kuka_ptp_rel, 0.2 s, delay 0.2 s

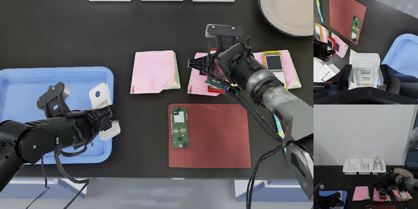R joints 24 111 -75 -17 37 40, 428 -155 70, 44 -2 -90, 7 100 1, 48. L joints -28 67 -45 -21 39 -39, 237 115 174, 40 -45 -80, -26 78 -57, 47. Camera 5 -2 854, 38 1 -93, 0 -100 -1

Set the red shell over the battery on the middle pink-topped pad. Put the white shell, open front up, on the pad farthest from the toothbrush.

R: PTP_REL {A1 -0.01, A2 0.04, A3 0.07, A4 -0.01, A5 -0.05, A6 0.02}
R: GRIP(2.9)
L: PTP_REL {A1 0.09, A2 0.06, A3 -1.85, A4 -5.08, A5 0.98, A6 0.71}
L: GRIP(4.5)
